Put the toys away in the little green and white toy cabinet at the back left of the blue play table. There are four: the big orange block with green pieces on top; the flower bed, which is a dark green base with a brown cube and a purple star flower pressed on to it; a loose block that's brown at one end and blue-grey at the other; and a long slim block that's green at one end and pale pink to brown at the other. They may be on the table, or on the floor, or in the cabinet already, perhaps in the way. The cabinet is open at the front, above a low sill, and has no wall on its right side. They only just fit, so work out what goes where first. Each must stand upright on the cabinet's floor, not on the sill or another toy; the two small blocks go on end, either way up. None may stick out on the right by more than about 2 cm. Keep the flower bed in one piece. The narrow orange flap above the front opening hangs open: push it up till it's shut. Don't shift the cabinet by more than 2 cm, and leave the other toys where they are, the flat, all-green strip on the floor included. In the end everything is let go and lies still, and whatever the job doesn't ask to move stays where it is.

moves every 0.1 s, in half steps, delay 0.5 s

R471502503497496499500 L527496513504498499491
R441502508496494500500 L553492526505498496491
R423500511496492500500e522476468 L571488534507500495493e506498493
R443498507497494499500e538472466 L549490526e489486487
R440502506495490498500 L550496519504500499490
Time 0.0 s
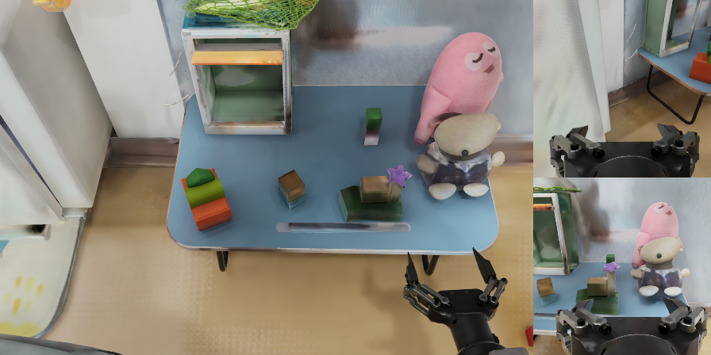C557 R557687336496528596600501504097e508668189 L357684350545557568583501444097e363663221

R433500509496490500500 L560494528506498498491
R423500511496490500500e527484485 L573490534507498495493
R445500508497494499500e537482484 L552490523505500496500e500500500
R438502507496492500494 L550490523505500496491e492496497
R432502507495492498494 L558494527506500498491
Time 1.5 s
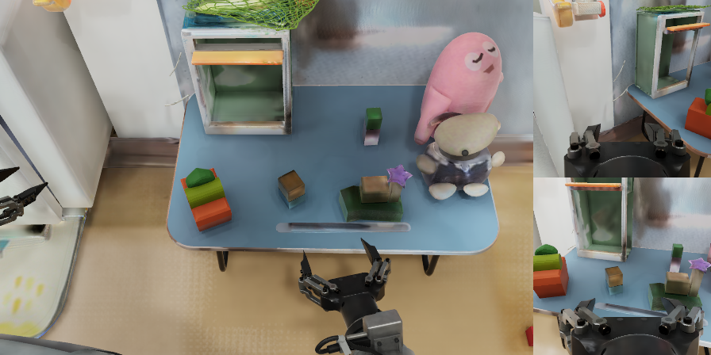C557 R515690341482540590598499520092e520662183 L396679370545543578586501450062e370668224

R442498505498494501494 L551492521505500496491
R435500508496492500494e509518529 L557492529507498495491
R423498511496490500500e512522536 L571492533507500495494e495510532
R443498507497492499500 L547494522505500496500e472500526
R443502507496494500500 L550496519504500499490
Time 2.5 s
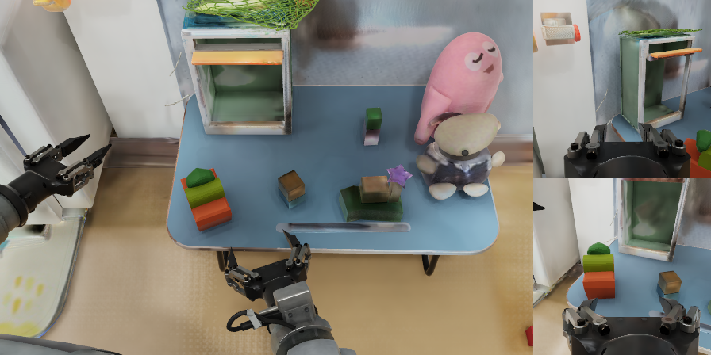C557 R486691345473547584595499531087e524668194 L422674383545533583588501452043e371673235

R464532535497496497500e554512584 L569492533507500495493e514514548
R474526521499494496500e521508548 L550496523e490504540
R488516507 L549500522504500499490
R497502503 L558496529507498497491
L571494533507498495494e520510550
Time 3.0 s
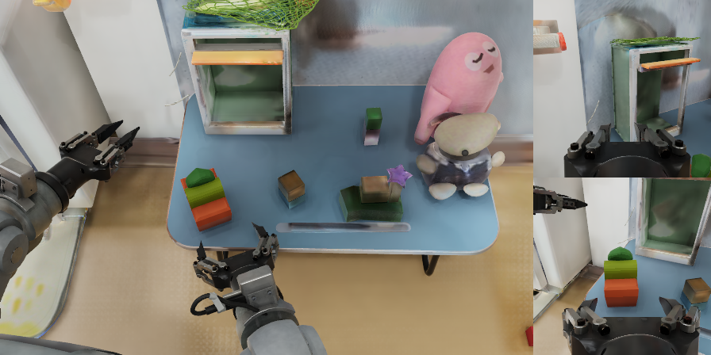C557 R474692350470549582594501533087e532672205 L436672390544527586589501454030e374676243

Re526494518 L547498522e494502545
Re534490521 L549496522504500499491
L557494529506498498491
L568494531507498495494e525506553
L548498524e499498548
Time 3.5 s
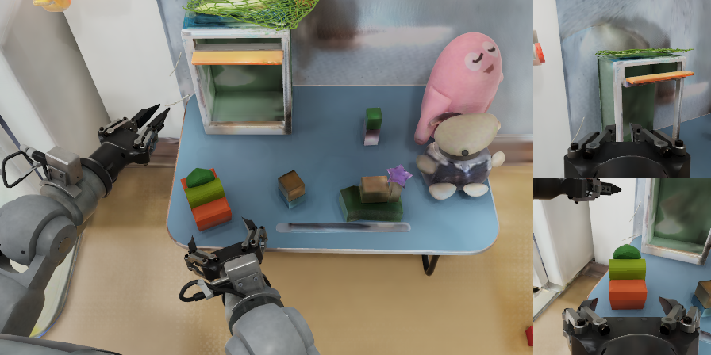C557 R470696354469550581593500536087e538673215 L450670398543521588590501456018e379679253

Re535488523 L541504518502500499490
Re541486529 L537500518504500499490
L536498516e501496536
L525500514502498499500e489494539
L521498511
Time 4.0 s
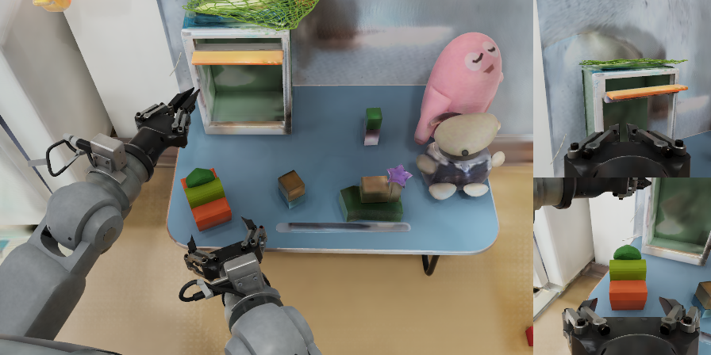C557 R469696354469550581593500536087e542672218 L463668404542515589591499458009e383681264

Re539484528 L520502507502500499500
Re544482535 L516500507
R501504497 L513500506e485492527
L511500506e478490532
Re529486525 L511498506
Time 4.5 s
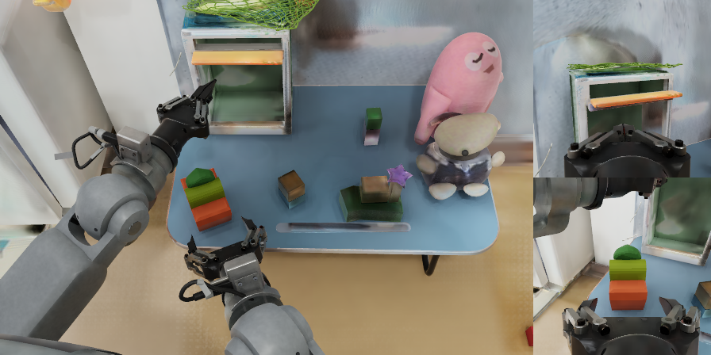C557 R469696354469550581593500536087e546671220 L471667408541513590591499458000e383680273

Re536482533 L512502504502500499500
L508500505
L505502502e489494515
Le487494516
hold
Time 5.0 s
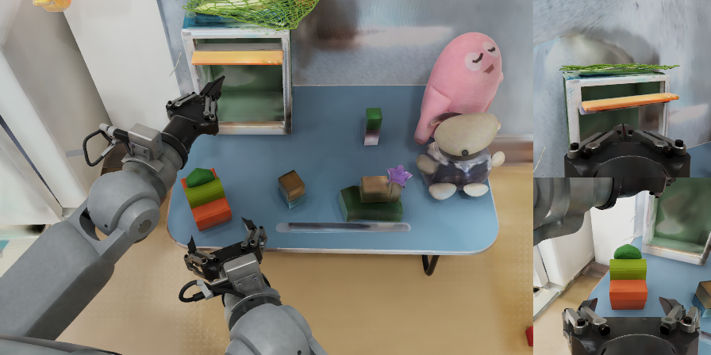C557 R469696354469550581593501536087e551669223 L474667410541512590591499459000e382679278

hold
hold
hold
hold
hold
